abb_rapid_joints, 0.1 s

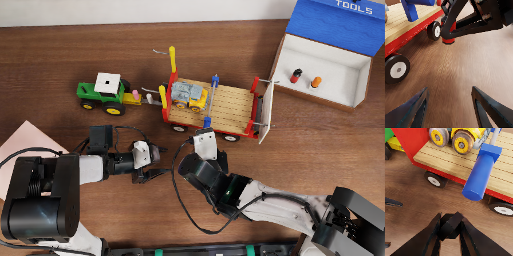R joints 56 90 37 4 32 31, 276 -4 82, 75 17 -64, 21 -98 -2, 22. L joints -1 103 30 2 64 69, 258 92 48, 14 -90 -41, -99 -15 0, 56. Camera 23 28 898, 36 -2 -93, -4 -100 0
T_ROB_R: MoveAbsJ [55.9,89.9,36.8,4.5,31.9,31.3], vmax, fine, tool0;
T_ROB_R: g_MoveTo 21.7;
T_ROB_L: MoveAbsJ [-1.4,102.7,30.5,2.1,64.0,68.7], vmax, fine, tool0;
T_ROB_L: g_MoveTo 55.6;

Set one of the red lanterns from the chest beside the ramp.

T_ROB_R: MoveAbsJ [57.8,94.0,36.3,8.7,31.1,30.4], vmax, fine, tool0;
T_ROB_R: g_MoveTo 17.2;
T_ROB_L: g_MoveTo 56.0;
